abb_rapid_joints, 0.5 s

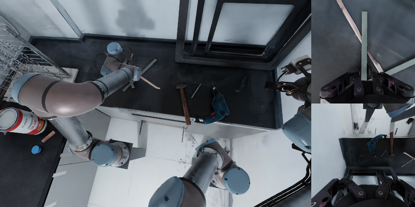R joints 45 -126 110 -95 -71 -40, 379 -385 429, 49 -2 -87, 1 100 -1, 87. L joints 82 -67 111 -135 -90 142, 564 375 23, 0 0 -100, 51 -86 0, 32. Camera 76 -4 967, 29 14 -95, 17 -98 -9
T_ROB_R: MoveAbsJ [44.8,-125.9,109.9,-95.5,-70.7,-40.4], vmax, fine, tool0;
T_ROB_R: g_MoveTo 87.0;
T_ROB_L: MoveAbsJ [81.9,-66.5,111.0,-135.0,-89.8,142.1], vmax, fine, tool0;
T_ROB_L: g_MoveTo 32.4;

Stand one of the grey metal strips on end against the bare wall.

T_ROB_R: g_MoveTo 87.6;
T_ROB_L: MoveAbsJ [81.8,-65.9,111.4,-135.9,-89.8,142.0], vmax, fine, tool0;
T_ROB_L: g_MoveTo 31.6;
